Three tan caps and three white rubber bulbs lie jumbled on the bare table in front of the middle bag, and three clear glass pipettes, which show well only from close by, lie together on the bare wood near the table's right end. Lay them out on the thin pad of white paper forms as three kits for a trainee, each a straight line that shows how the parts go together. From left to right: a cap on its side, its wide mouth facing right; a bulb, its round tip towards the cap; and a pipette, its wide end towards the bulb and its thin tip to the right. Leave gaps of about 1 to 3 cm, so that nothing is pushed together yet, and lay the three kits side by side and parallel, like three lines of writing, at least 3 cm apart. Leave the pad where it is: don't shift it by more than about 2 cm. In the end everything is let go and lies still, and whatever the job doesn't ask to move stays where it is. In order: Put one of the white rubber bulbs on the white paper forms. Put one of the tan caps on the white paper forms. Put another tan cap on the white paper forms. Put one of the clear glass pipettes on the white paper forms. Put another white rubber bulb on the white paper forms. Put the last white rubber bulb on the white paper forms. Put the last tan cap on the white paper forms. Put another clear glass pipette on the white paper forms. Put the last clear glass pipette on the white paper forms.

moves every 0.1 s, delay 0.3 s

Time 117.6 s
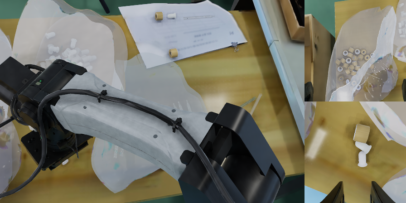C561 R487662299499600499574502567029 L422601311496588548599499511098

R505512502500500496500
R505512502500500496500
R505512502500500495500
R505511502500500495500
R505511502500500495500
R505511502500499495500
R505511502500499495500
R505511502500499495500
R505511502500499495500
R505511502500499495500
R505510502500499496500
R503505502
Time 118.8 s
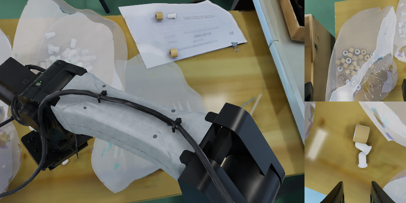C561 R487663299499600499574502567029 L422601311496588548599499511098

R502502502
R502501501
R502501501
R502501501
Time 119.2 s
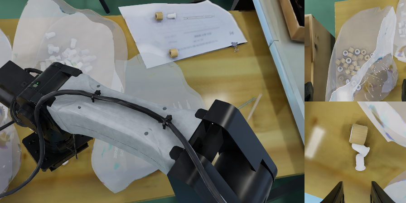C561 R487665300502600498575499567029 L422601311496588548599499511098

R502501501
R502501501
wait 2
R503509504500498500500
R504516507500497500500
R505520508500497500500
R502515508
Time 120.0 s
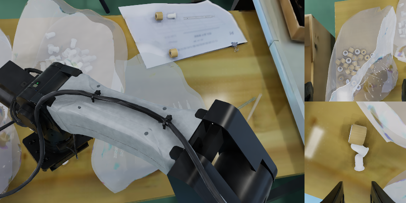C561 R487665300503600499574499567029 L422601311496588548599499511098

R499512506
R497510505
R497511503501499501500
R498512502
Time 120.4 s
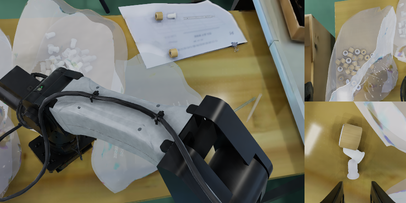C561 R489670301504600498572498570029 L422601311496588548599499511098

R498510502
R497506500
R495503498
R495502497
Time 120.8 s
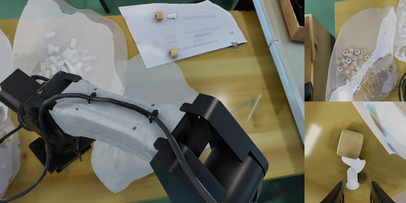C561 R489673301504600499571498570029 L422601311496588548599499511098

R496502498
R497502498
R498502498
R498502498
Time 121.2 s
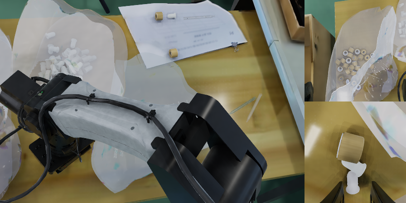C561 R489674301504600499571498570029 L422601311496588548599499511098

R498502498
R498501498
R498501498
R498501499
R499501499
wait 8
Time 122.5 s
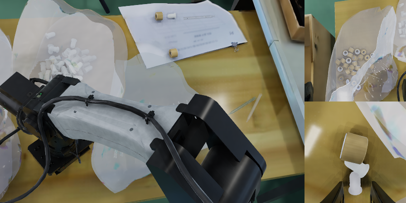C561 R488674301503600499571498570029 L422601311496588548599499511098

R499500500500499500479
R500501500500499500479
R500500500500499500490
hold
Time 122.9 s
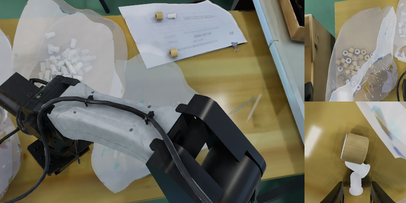C561 R488674301503600499571498570024 L422601311496588548599499511098

hold
hold
R498484501501499502504
R497467502502499503500
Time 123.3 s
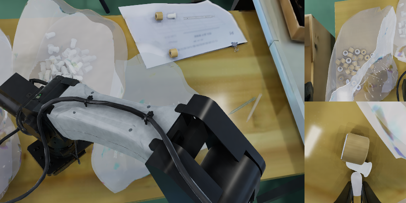C561 R488675301503600499571498570011 L422601311496588548599499511098

R502455506502499503500
R506445511502499503500
R519448515502497503500
R533459515501495500500
R545469522503490500500
R548474528505484501500
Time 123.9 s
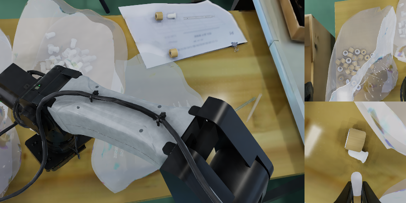C561 R488666302502600500571498571011 L422601311496588548599499511098

R557479536507478501500
R562481542509473501500
R561485553509469501500
R556488563510465502500
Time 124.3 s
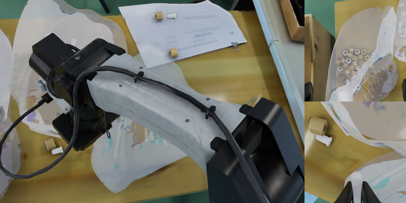C561 R501659310502600502567497574011 L422601311496588548599499511098

R552491571511463501500
R549491577512461500500
R546494581512461499500
R545495581512461498500
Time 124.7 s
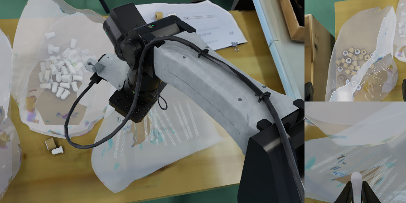C561 R522657326501600507550493587011 L422601311496588548599499511098

R543496578511461498500
R541496574509461498500
R536497569508464498500
R533498563508466498500
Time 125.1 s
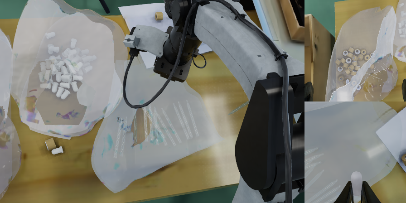C561 R540658352500599517521483596011 L422601311496588548599499511098

R525503551505472498500
R519506543504477499500
R510510533502483500500
R504513524500488501500
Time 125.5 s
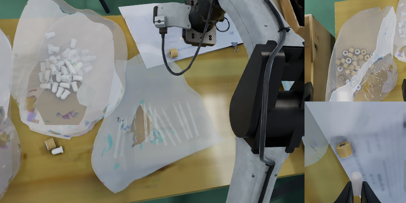C561 R553659377498596526492474596011 L422601311496588548599499511098

R494513517500492501500
R487511515502495501500
R488509506500497501500
R490506501499497501500
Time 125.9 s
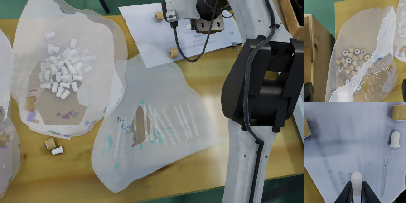C561 R558664389497596529478471593011 L422601311496588548599499511098

R495501501
R499498502
R500496502
R500496502
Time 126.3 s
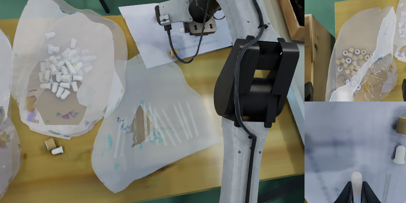C561 R555669390497596527475473593011 L422601311496588548599499511098

R500496503
R500496503
R500496503
R500496503
R500497503
R500496503
R500497503
R500497503
R500496503
R500497502
R500496503
R500496502
R500497502
R500496502
R500496502
R500497502
R500497502
R500497502
R500497502
R500497502
R500497502
R498499499499499501500
R496501497497499502500
R496501498498499502500
R496503499
R496504499
R496507500
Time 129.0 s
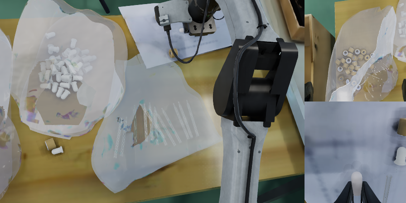C561 R554669390497596526475474593011 L422601311496588548599499511098

R496509500
R496509501
R496507501
R496506500
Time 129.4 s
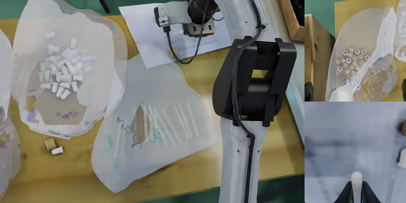C561 R554670389497597525475475593011 L422601311496588548599499511098

R496505499
R496504499
R496504499
R496502500
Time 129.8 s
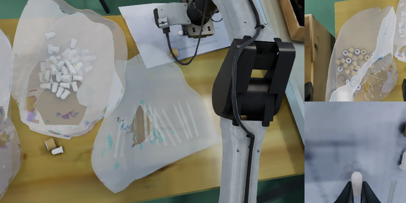C561 R554672390497597525475475593011 L422601311496588548599499511098

R496501500
R496501500
R497502500
R497501500
R497501500
R496501500
R496502500
R496501500
R497502500
R497502500
R497501500
R497502500
R496501500
R497501500
R497501500
R497502500
R497502500
R497501500
R497502500
R497502500499499501514
R497501500499499501509
R497501500500499501505
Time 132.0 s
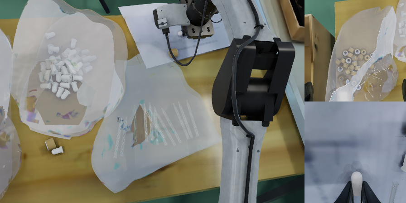C561 R554672389497597525475475593011 L422601311496588548599499511098

R497498502
R497497502
R498497500
R498497501
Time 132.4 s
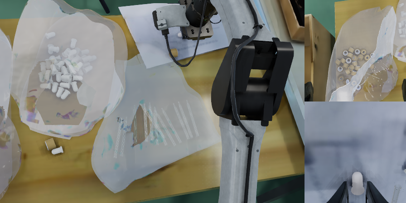C561 R554673389497597524475476594021 L422601311496588548599499511098

R500485498
R501472495502500501500
R504461498503500501500
R506450500505500501500
R500449496505500502500
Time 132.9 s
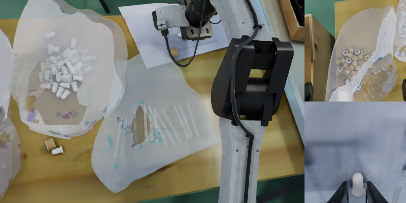C561 R554674389497597524475476594021 L422601311496588548599499511098

R494455489503499502500
R489460481502499502500
R486464478503500502500
R476468468501500505500
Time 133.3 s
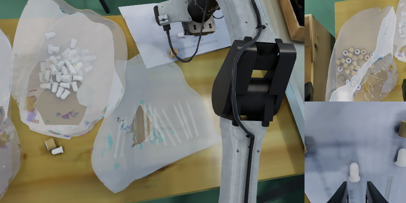C561 R554667388497597525475475593021 L422601311496588548599499511098

R470468464501501507500
R464470453500502509509
R459472444498502510509
R453475434496503511505
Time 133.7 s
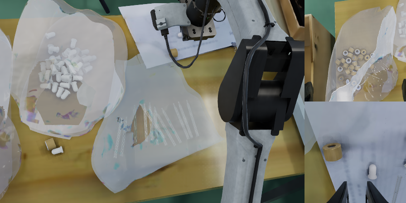C561 R550663378496598520474480594021 L422601311496588548599499511098

R448477432495504511500
R444480430494505512500
R442482429492506512500
R438485432492506512500
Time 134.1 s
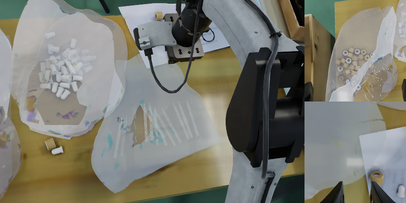C561 R539659357492599513475486596029 L422601311496588548599499511098

R434487434491507512500
R432491441494507509500
R431494448498507506500
R436501458499508504500
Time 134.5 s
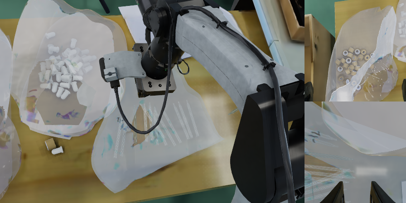C561 R522657333486599503475494597029 L422601311496588548599499511098

R442507465499508503500
R455509477499509503500
R464514483499508502500
R476517490499507501500
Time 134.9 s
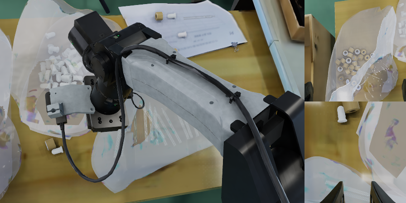C561 R500659313484599498475498597029 L422601311496588548599499511098

R484517494500506501500
R491510499500504502500
R495504502500503502500
R496499503501502502500
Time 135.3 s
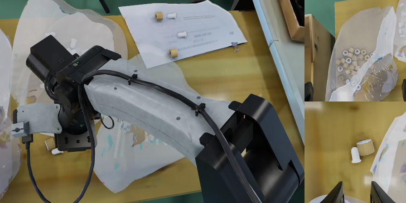C561 R489664306484599498479499598029 L422601311496588548599499511098

R497498502
R498499501
R498499500
R498499500
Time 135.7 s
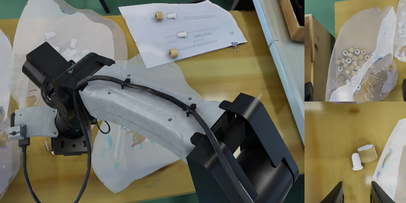C561 R488666306484599499481498598029 L422601311496588548599499511098

R498498500
R498498500
R498498500
R498498500
R498498500
R498498500
R498498500
R498498500
R498498500
R499499500
R498498500
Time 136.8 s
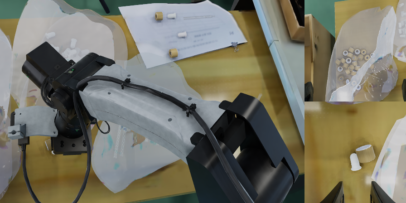C561 R488666306483599499482498598029 L422601311496588548599499511098

R498499500
R499498500
R499498500
R499498500
R498499500
R498498500
R498499500
R499504501499495502500
R499509503498490503500
R499514503498485503500
R499517502499483502500
R499512502500486502500
R498509499500490502500
R498508498500493502500
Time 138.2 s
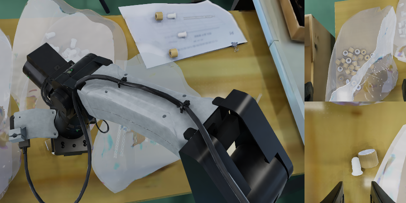C561 R488669306483598496474499597029 L422601311496588548599499511098

R498510496499495501500
R499512495499497500500
R501512495
R502510496
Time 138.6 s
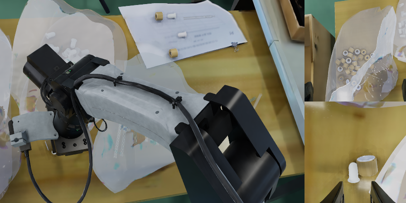C561 R486671307481598496466498594029 L422601311496588548599499511098

R503508498500498498500
R504506498
R504506497
R503505498
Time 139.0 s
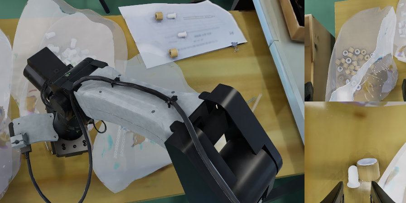C561 R486673307481598495466498594029 L422601311496588548599499511098

R503504498
R503504498
R503504498
R503504498
R503504498
R503504498
R503504498
R503504498
R503504499
R503504499
R502502500
